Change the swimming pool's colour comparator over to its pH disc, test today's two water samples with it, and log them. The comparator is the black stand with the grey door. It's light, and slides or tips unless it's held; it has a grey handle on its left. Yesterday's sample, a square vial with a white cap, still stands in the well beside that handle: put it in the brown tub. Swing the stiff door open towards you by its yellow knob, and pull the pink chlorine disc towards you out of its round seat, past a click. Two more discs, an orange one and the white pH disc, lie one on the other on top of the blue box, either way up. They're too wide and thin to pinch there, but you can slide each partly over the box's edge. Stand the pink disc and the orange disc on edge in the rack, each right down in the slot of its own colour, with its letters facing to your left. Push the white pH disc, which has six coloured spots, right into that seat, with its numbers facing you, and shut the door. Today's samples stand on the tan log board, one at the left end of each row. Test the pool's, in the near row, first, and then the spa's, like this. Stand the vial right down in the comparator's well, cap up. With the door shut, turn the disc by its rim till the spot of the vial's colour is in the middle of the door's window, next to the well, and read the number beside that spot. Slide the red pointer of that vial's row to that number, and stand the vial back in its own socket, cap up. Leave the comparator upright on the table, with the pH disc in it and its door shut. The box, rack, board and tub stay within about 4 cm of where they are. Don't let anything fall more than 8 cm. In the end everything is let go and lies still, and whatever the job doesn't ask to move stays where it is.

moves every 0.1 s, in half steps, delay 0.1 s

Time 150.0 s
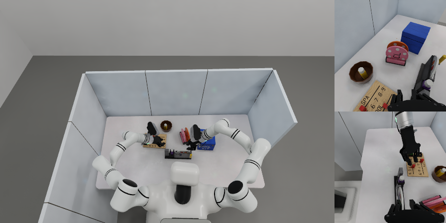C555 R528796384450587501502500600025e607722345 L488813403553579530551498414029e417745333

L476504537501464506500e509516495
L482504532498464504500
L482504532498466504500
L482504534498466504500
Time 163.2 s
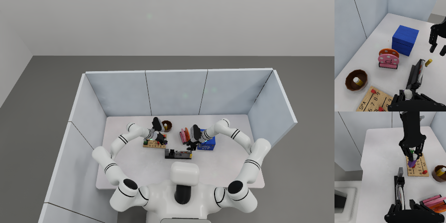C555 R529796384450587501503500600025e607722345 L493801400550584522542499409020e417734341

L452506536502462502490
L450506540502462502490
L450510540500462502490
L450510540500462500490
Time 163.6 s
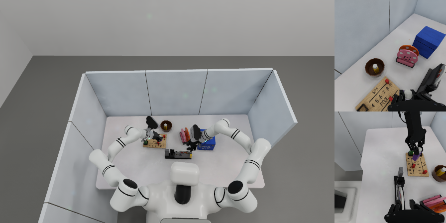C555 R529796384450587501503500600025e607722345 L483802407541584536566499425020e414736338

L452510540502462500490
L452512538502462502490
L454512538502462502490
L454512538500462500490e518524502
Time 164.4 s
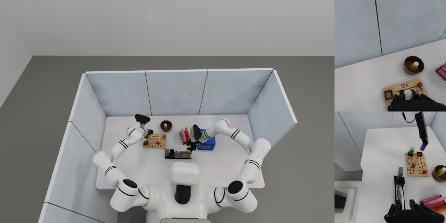C555 R529796384450587501503500600025e607722345 L463807423514584553597500474020e418741337

L467532528500474500490
L474532519500480500490
L487530512500490500490
L497528504
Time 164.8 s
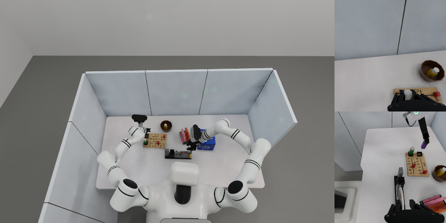C555 R529796384450587501503500600025e607722345 L456813428504584554600500492020e422744339

L498526500
L498522498
L498518500
L498516500
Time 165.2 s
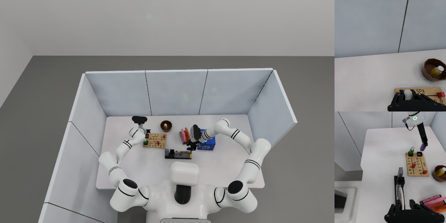C555 R529796384450587501503500600025e607722345 L455818429504584554600500493020e423746338

L496514500
L496516500
L498514500e509514495
L500510498e509512495
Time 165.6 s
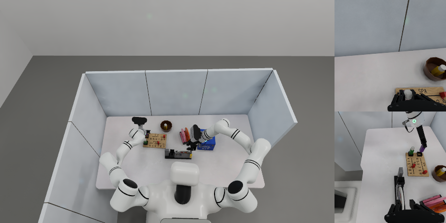C555 R529796384450587501503500600025e607722345 L455821429504584555600500492020e424747338

L500506498
hold
hold
hold
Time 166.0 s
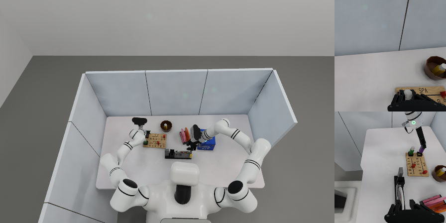C555 R529796384450587501503500600025e607722345 L455822429504584554600500492020e425748337

hold
L500504500
L502510500
L504514500
L504514500
L502516498
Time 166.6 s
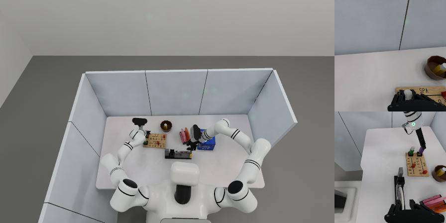C555 R529796384450587501503500600025e607722345 L455823429504584554600500493020e426749337

L500516500
L500516498
L502514500
L502514500
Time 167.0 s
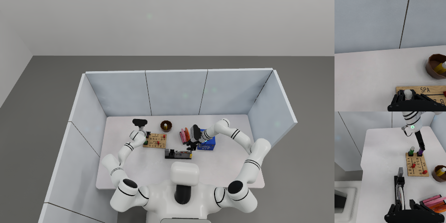C555 R529796384450587501503500600025e607722345 L455826429504584554600500493020e426750337

L500514500
L500510500
L500504498
hold
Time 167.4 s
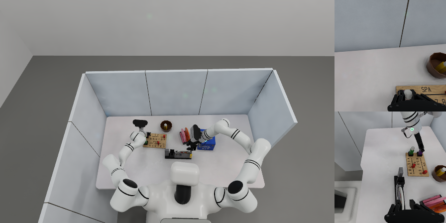C555 R529796384450587501503500600025e607722345 L455828429504584554600500493020e427751336

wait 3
L500500500500498500521
L500500500500498500521
L502502500500500500518
hold
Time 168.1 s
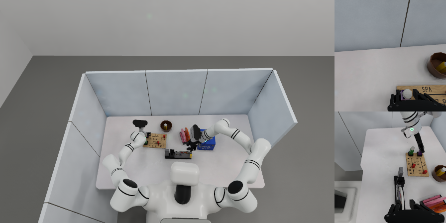C555 R529796384450587501503500600025e607722345 L455828428504584555600500493037e427751336

hold
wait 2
L500464500
L498430498
L483414494
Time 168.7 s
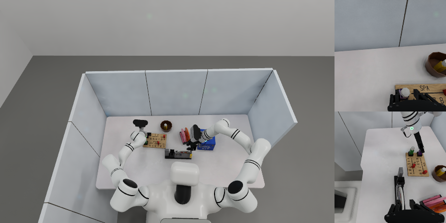C555 R529796384450587501503500600025e607722345 L456825428504584554600500493039e426750336

L470420481
L460426472
L458426471
L470456481e478492486
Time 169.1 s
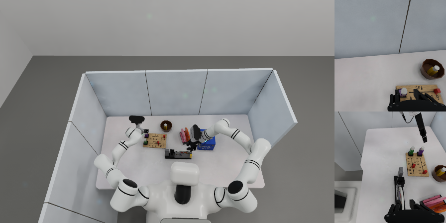C555 R529796384450587501503500600025e607722345 L452808424505584555600499492039e418745335

L483486494e495504493
L499506494
hold
hold
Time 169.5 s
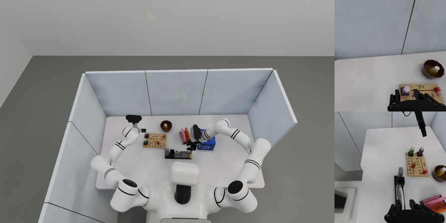C555 R529796384450587501503500600025e607722345 L449805423504584555600500493039e416744334

hold
hold
hold
hold
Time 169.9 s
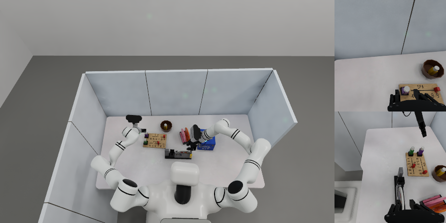C555 R529796384450587501503500600025e607722345 L449805422504584555600500493039e416744334

hold
hold
hold
hold
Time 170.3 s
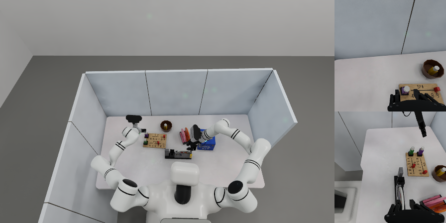C555 R529796384450587501503500600025e607722345 L449805422504584555600500493039e416744334

hold
hold
hold
hold
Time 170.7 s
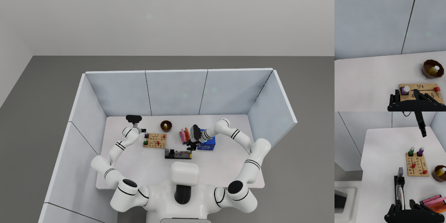C555 R529796384450587501503500600025e607722345 L449805422504584555600500493039e416744334

done
